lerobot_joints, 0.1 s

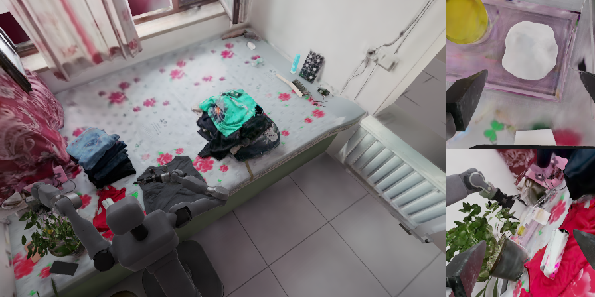R joints -53 29 11 112 104 -28 -23, 461 -66 192, 40 91 -3, 56 -27 -78, 88. L joints 124 83 -2 -52 100 20 -57, 604 527 99, 1 33 -94, 100 -3 0, 88. Camera -528 -175 1701, 49 -31 -82, -54 -84 0
{"right_j1.pos": -53.2, "right_j2.pos": 29.4, "right_j3.pos": 10.7, "right_j4.pos": 111.6, "right_j5.pos": 103.7, "right_j6.pos": -28.4, "right_j7.pos": -22.9, "right_grip.pos": 100, "left_j1.pos": 124.3, "left_j2.pos": 82.7, "left_j3.pos": -2.2, "left_j4.pos": -51.6, "left_j5.pos": 100.2, "left_j6.pos": 19.9, "left_j7.pos": -56.5, "left_grip.pos": 100}

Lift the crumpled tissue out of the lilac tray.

{"right_j1.pos": -49.5, "right_j2.pos": 28.6, "right_j3.pos": 5.8, "right_j4.pos": 110.0, "right_j5.pos": 105.1, "right_j6.pos": -27.6, "right_j7.pos": -25.8, "right_grip.pos": 100, "left_j1.pos": 123.4, "left_j2.pos": 80.8, "left_j3.pos": -6.0, "left_j4.pos": -51.5, "left_j5.pos": 104.0, "left_j6.pos": 18.1, "left_j7.pos": -57.0, "left_grip.pos": 100}
